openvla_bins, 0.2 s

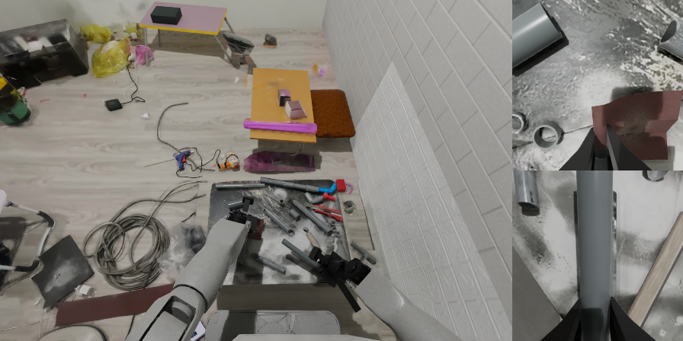R 238 365 959, -37 24 90, 55 -73 42, 21. L -43 218 1065, 11 19 98, 97 21 -15, 9. Base. Camera 1083, 0 -50 -86

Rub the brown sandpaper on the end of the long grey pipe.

131 126 133 125 133 127 0 126 128 113 139 147 140 0 128 128 128
